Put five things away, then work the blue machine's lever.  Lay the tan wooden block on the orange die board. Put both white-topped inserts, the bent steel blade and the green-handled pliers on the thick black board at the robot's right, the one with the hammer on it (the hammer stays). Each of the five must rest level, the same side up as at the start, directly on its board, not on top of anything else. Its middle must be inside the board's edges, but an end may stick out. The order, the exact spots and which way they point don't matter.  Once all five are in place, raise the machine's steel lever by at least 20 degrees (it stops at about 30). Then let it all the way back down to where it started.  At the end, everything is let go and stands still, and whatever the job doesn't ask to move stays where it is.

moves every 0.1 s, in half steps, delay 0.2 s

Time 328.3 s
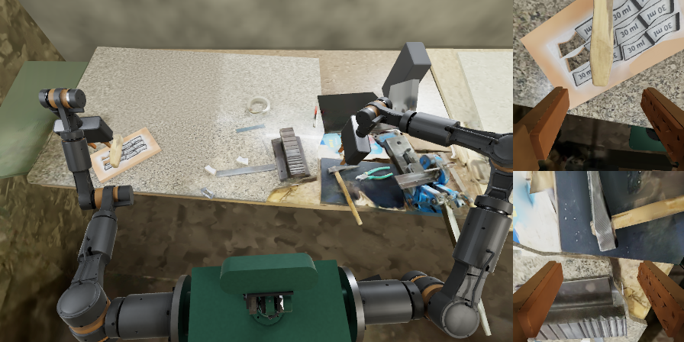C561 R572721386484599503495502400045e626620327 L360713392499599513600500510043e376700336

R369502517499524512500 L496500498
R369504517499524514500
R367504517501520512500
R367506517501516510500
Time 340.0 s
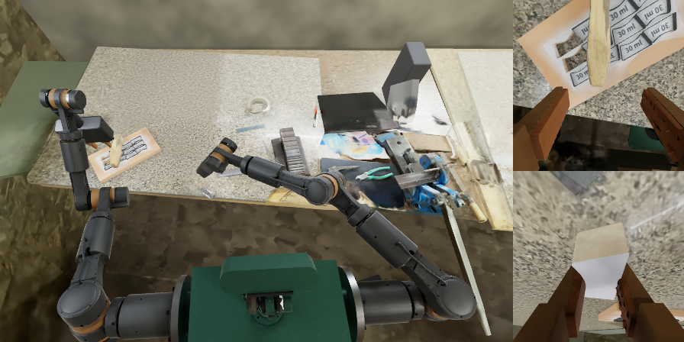C561 R454736386463589527442501419016e542654323 L361713392500599513600499509043e373700335

hold
R522486495
R542472492
R580452492
R607442485
R627444484502504500500
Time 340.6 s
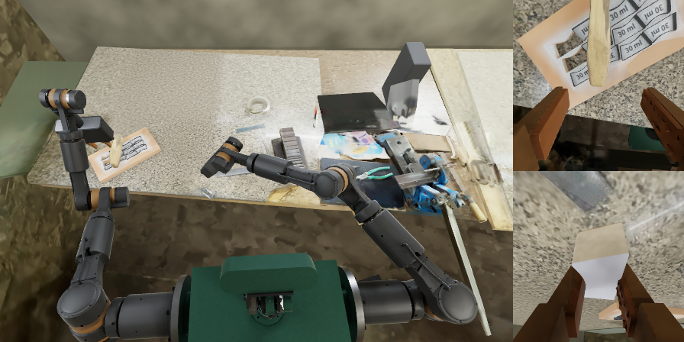C561 R460733384463589526442500418016e548646323 L361713392500599513600499509043e373700335

R633452481500506500500
R639464481500510498500
R637476481500514500500
R639488477500514500500
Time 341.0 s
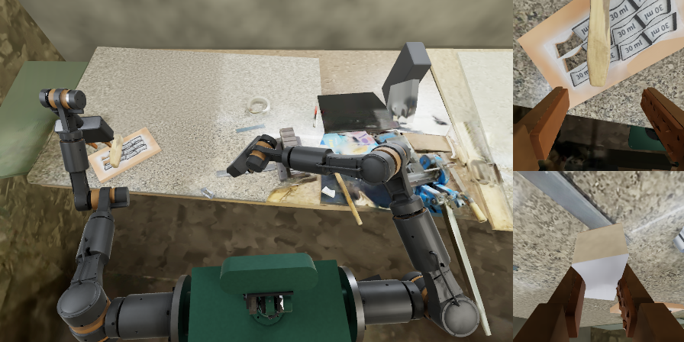C561 R486723379463589528440500420016e567623321 L361713392500599513600499509043e373700335

R641494477500514498500
R641496477500514498500
R639496477500514500500
R639498477500514500500
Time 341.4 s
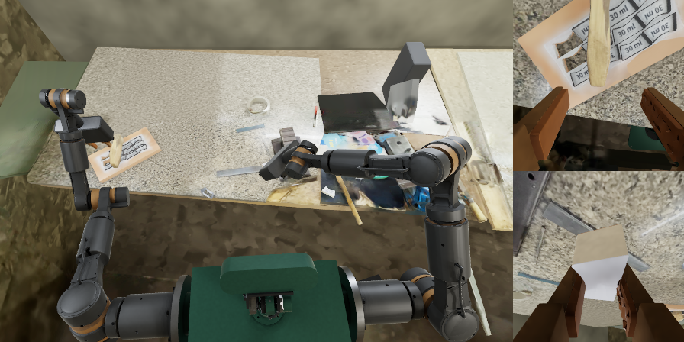C561 R515721374467589531432500426016e583609313 L361713392500599513600499509043e373700335

R637498477500514500500
R637498477500514500500
R639498475500514500500
R639498475500514500500
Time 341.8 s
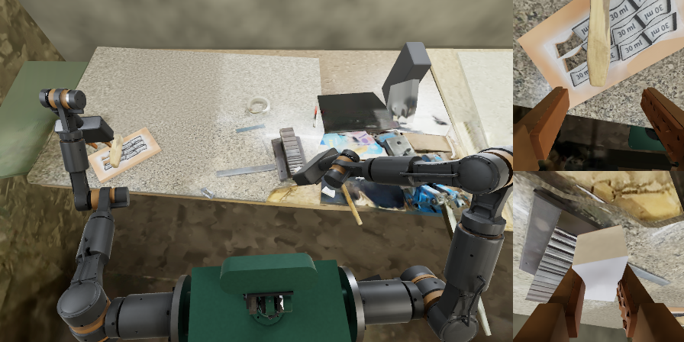C561 R547721369470589534424500435016e601601303 L361713392500599513600499509043e373700335

R637498475500514500500
R635504477500514502500
R635512477500516502500
R613532480500514500500
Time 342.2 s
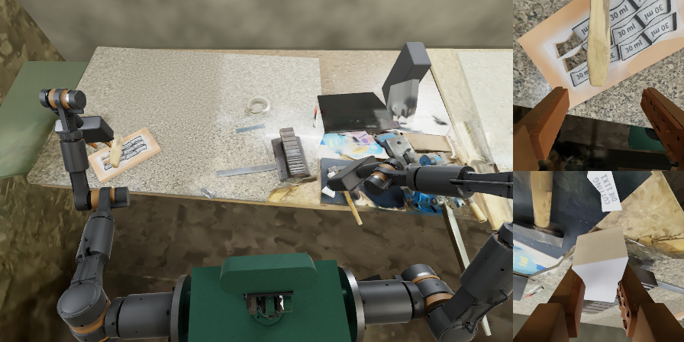C561 R577721363474589537418500442016e618598295 L361713392500599513600499509043e373700335

R591548483500512500500
R565570485498508500500
R547584488
R526574491
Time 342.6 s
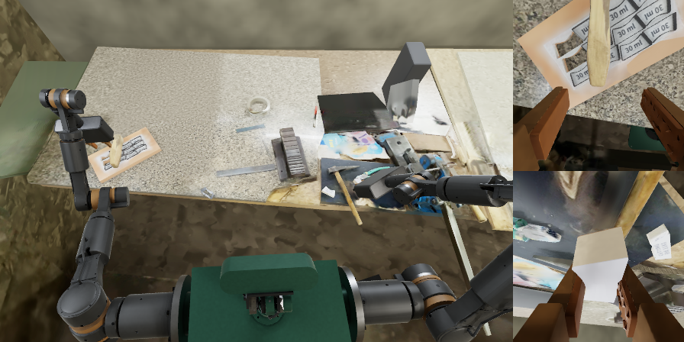C561 R595729361477589540414500449016e627600294 L361713392500599513600499509043e373700335

R512558493
R502538496
R502526496
R500512498500500500521
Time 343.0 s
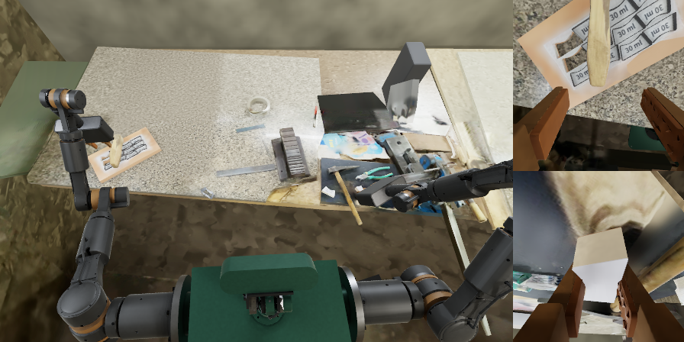C561 R600743359477589540414500450016e625606307 L361713392500599513600499509043e373700335

R500504500500500500521
R500500500500498500514
hold
hold
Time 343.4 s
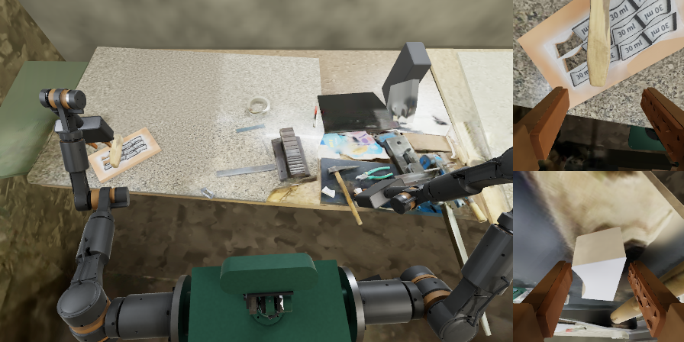C561 R600744359477589539414500449037e624607309 L361713392500599513600499509043e373700335

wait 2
R504476490
R509452480
R489422473
R468404466
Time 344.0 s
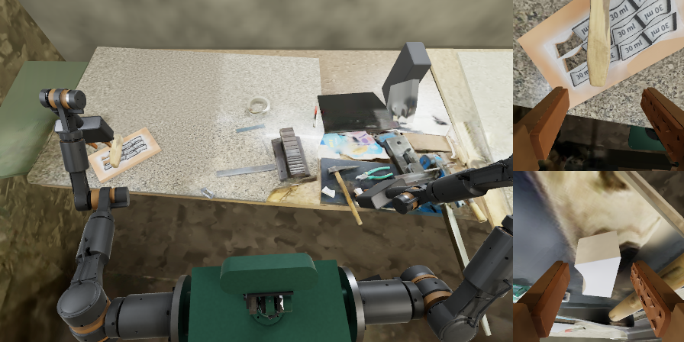C561 R601740357477589539414500449037e626604302 L361713392500599513600499509043e373700335

R423416478500490498506
R386434488496480494506
R368460499494476494500
R361478507496476494500
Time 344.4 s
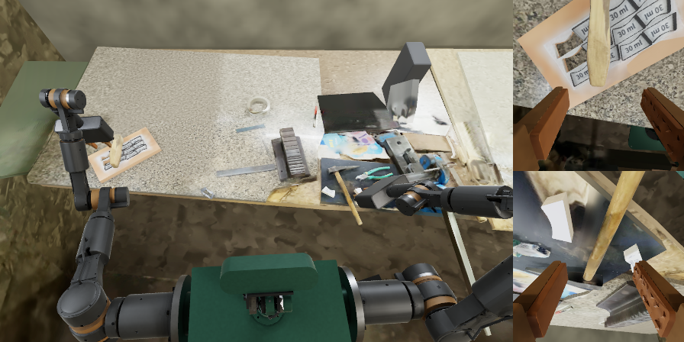C561 R590725351476590536417500445041e626597287 L361713392500599513600499509043e373700335

R361492509494478494500
R361500511494480494500
R359502511494480496500
R359502511496480496500
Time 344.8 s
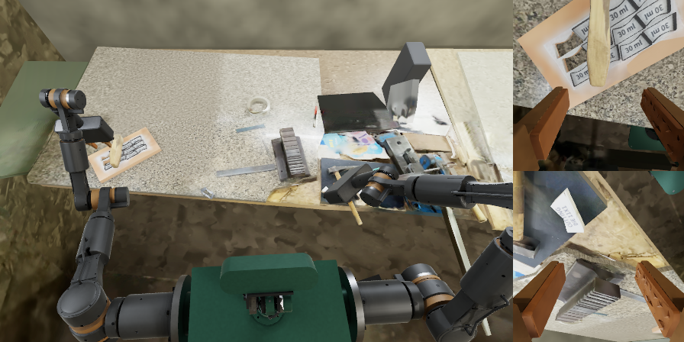C561 R557720353476593528428502431042e609597294 L361713392500599513600499509043e373700335

R359502511496480494500
R359502511494480494500
R357502511494480496500
R357504509494480496500
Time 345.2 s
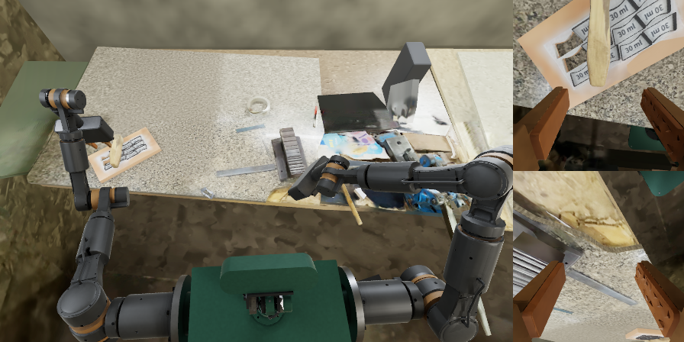C561 R532720356476595522437502422042e594601304 L361713392500599513600499509043e373700335

R357506507494480496500
R360508505494482496500
R358510501496490498500
R358512501
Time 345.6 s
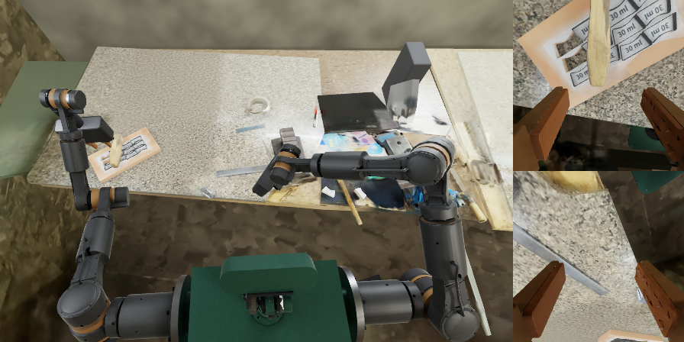C561 R499721359478596514449501414042e574615315 L361713392500599513600499509043e373700335

R360516497
R360520495
R384536494
R406550495
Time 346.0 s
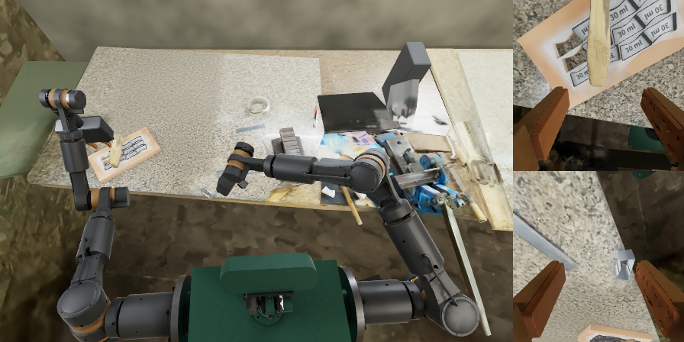C561 R469724359478597514450501413042e553631317 L361713392500599513600499509043e373700335

R444552499
R470550499
R488528499
R496508500
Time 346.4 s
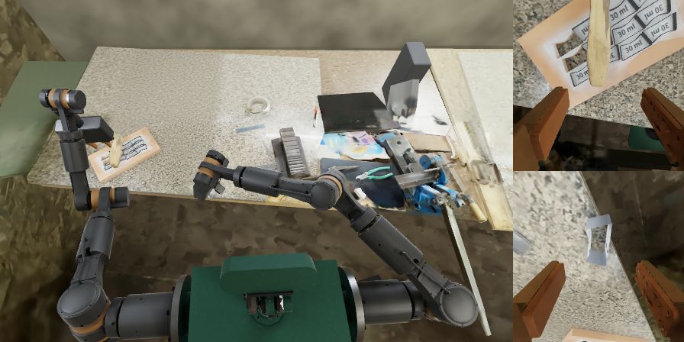C561 R456733359477597513451500413042e540645316 L361713392500599513600499509043e373700335

hold
hold
hold
hold
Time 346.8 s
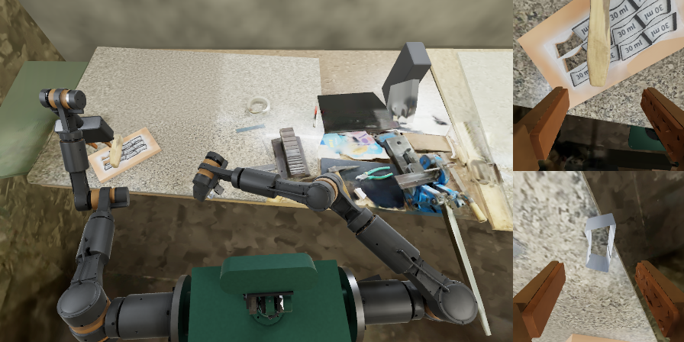C561 R455735359477597513451500413042e538649316 L361713392500599513600499509043e373700335

R498524504500508500500
R494548508500514500500
R492550506500508500500
R492544504
R494532504
R494524502
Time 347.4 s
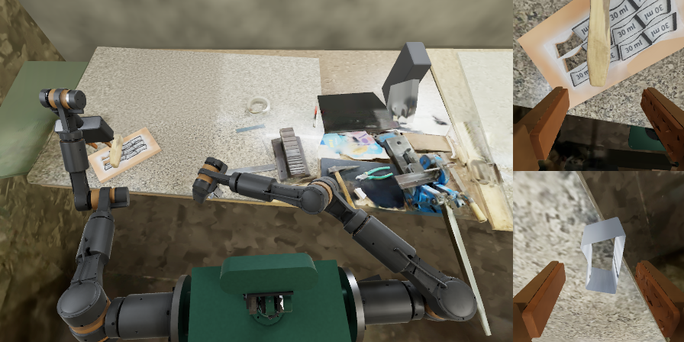C561 R454744361478596515446500416042e536655316 L361713392500599513600499509043e373700335

R498512500500500500473
R500502500500500500473
R500498502500500500481
R500500500500500500492
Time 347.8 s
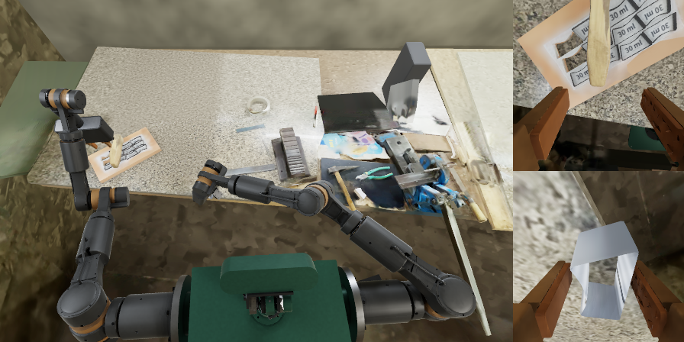C561 R453747361478597514446500416023e535658317 L361713392500599513600499509043e373700335

R500500500500500500494
R500500500500500500494
R500500500500500500494
R500478500500500500504
R500456500
R498452502
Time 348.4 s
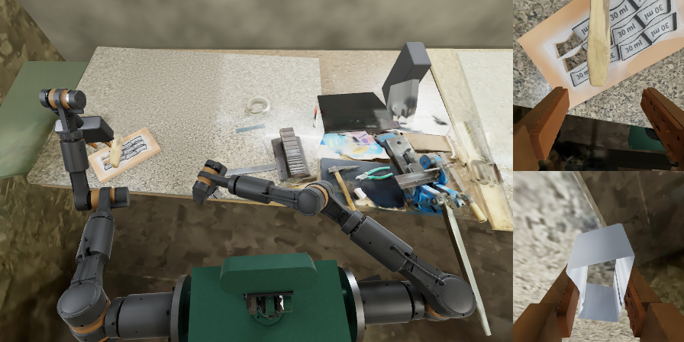C561 R454746361479597514446500416021e535657316 L361713392500599513600499509043e373700335

R498456500
R500474500
R500492500
hold
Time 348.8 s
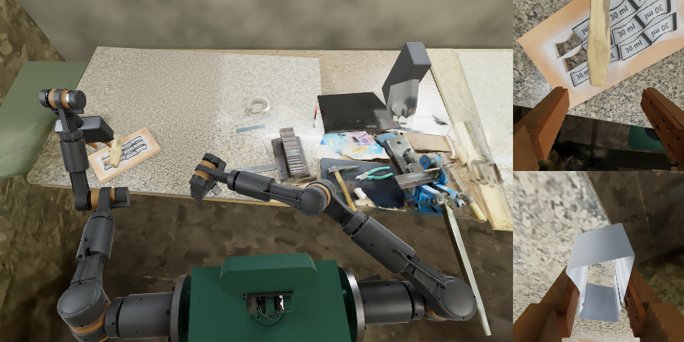C561 R453737361478596515446501416021e536653315 L361713392500599513600499509043e373700335

hold
R520486509
R539470520
R574452534
R600440541
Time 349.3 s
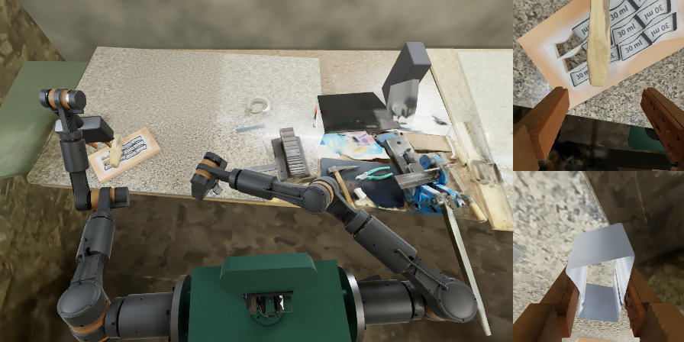C561 R456736361478597514446500416021e539649316 L361713392500599513600499509043e373700335

R622442538502506498500
R631452529502512498500
R639466515500518500500
R642476507500524500500
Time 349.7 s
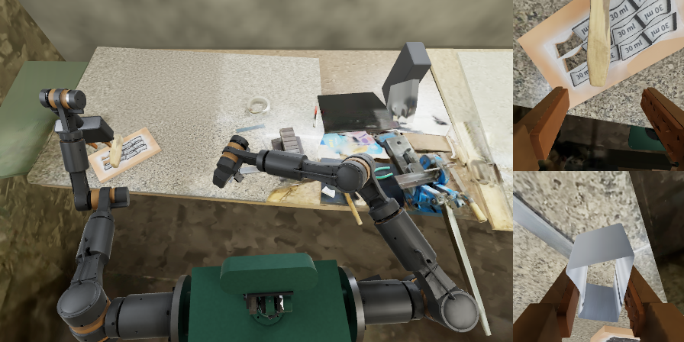C561 R477725368479597515444501417021e555632321 L361713392500599513600499509043e373700335

R644488497500524500500
R643494491500522500500
R643496489500522498500
R641496489502524498500
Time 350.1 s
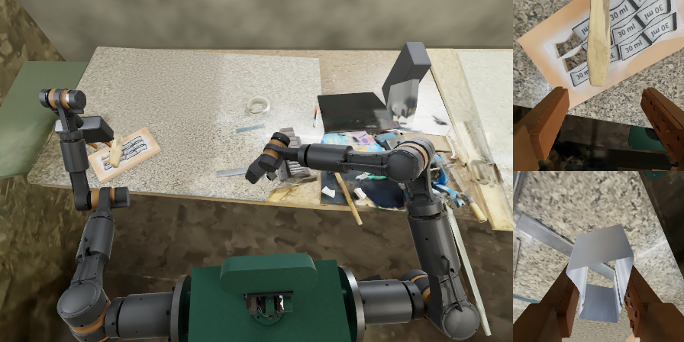C561 R510722368482597518430500429021e577614317 L361713392500599513600499509043e373700335

R643498487500524500500
R643498487500524500500
R641498487500524500500
R641498487500522500500
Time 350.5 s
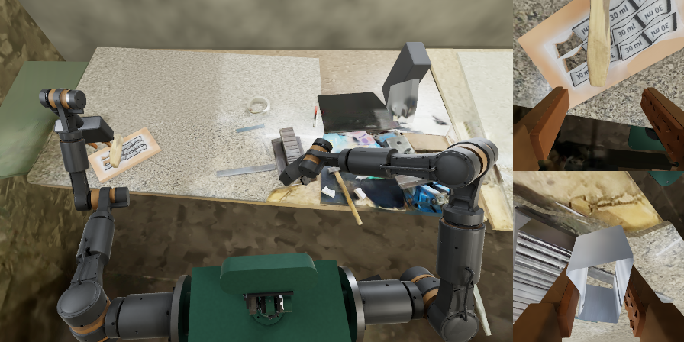C561 R536721366485597521420501440021e592605310 L361713392500599513600499509043e373700335

R643498487500522500500
R641498487500524500500
R639498485500524500500
R639498487500524500500
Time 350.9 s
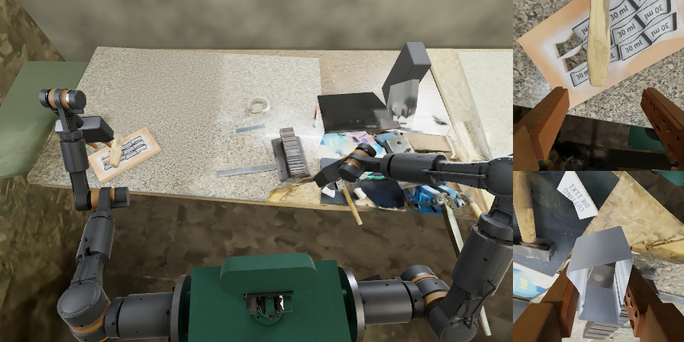C561 R570721362490597523410501457021e610599300 L361713392500599513600499509043e373700335

R639506487500524500500
R639512487500524502500
R613530488500522502500
R591548491500520500500
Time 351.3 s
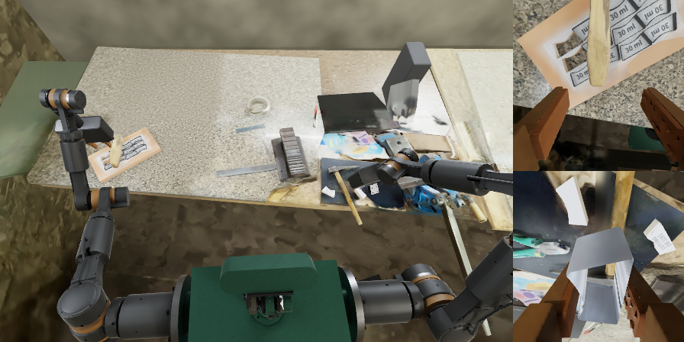C561 R596722360493597525404501471021e622598294 L361713392500599513600499509043e373700335

R565570491500510500500
R546586492
R526574491
R512556493
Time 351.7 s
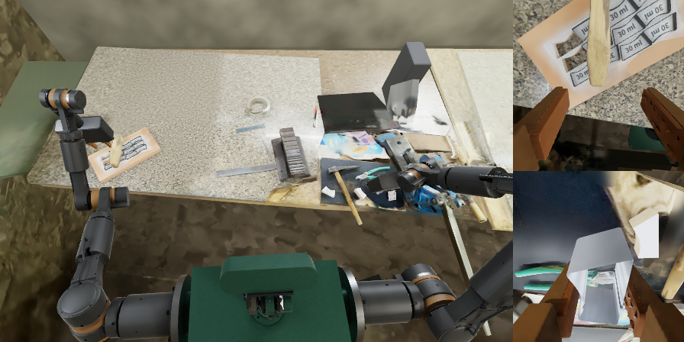C561 R614736359495596527402500481021e627602298 L361713392500599513600499509043e373700335

R504538498
R502526496
R500512498498500498516
R500504500498500498516
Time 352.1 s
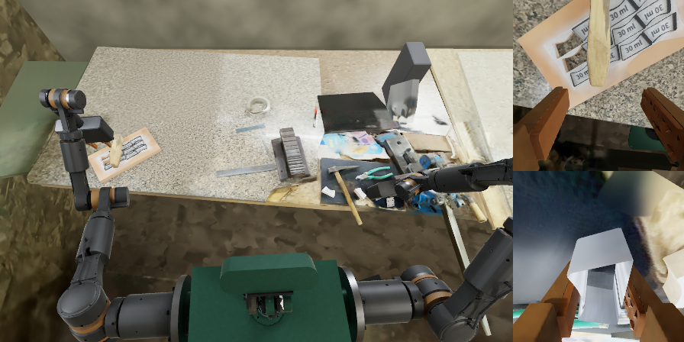C561 R616744358495596526402500481021e624605306 L361713392500599513600499509043e373700335

R500500500500500500509
hold
hold
hold
